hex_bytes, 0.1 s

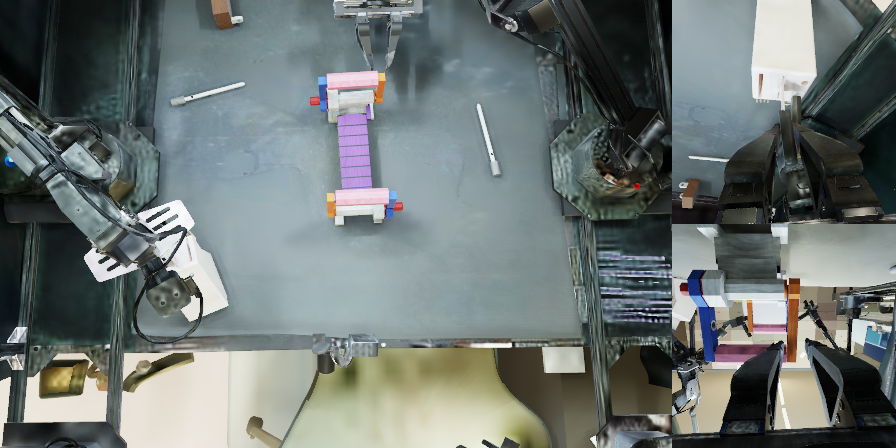R 68 915 457, 4 35 -94, 100 4 6, 21. L -288 862 135, -10 99 7, -84 -4 -55, 11. Camera 1039, -1 98 18, 100 1 0

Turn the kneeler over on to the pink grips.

800800800800800800A97800800800800800800FFF
